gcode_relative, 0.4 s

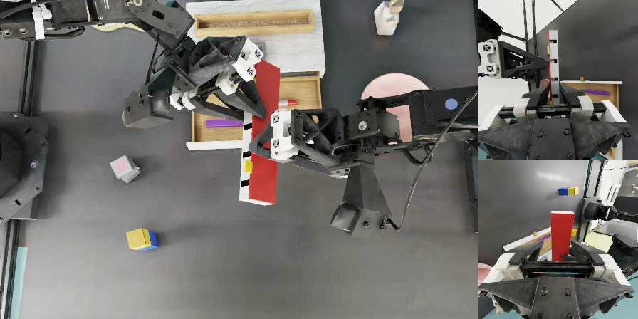R -12 -36 211, -1 69 -73, 2 73 69, 65. L 45 0 207, -40 -65 -64, 0 70 -71, 22. Camera -164 -9 804, 23 4 -97, 3 -100 -4

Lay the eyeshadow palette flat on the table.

T1 G91 G1 X-0.1 Y9.2 Z-8.5 A-0.4 B0.2 C-0.3 S66.0
T2 G91 G1 X0.0 Y0.0 Z0.0 A0.0 B0.0 C0.0 S8.1
